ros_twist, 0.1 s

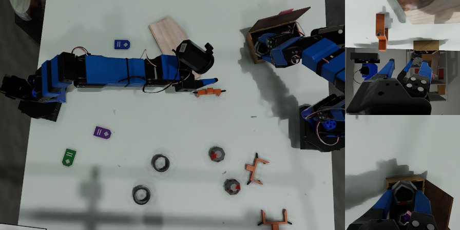R 169 -185 75, 28 23 -93, 86 38 35, 35. L 94 -61 77, 20 -86 -46, 97 23 -1, 47. Camera -118 1 722, 16 2 -99, 12 -99 0

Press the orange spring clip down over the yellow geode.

right_twist: {linear: {x: 0.000, y: 0.000, z: 0.000}, angular: {x: 0.00, y: 0.00, z: 0.00}}
right_gripper: {position: 0.000}
left_twist: {linear: {x: 0.000, y: 0.000, z: 0.000}, angular: {x: 0.00, y: 0.00, z: 0.00}}
left_gripper: {position: 0.048}
